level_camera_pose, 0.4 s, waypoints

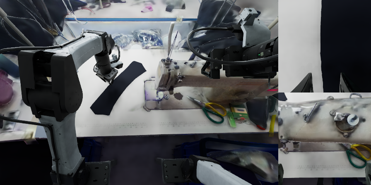R 242 254 212, -2 89 45, 100 1 3, 98. L -152 518 343, -4 100 -7, 84 0 -54, 34. Camera 561, 2 88 47, 100 -2 0
R560564303498589545600501503098 L462629336496600493584500446034

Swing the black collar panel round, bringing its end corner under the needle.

L462637335496600493585500447034
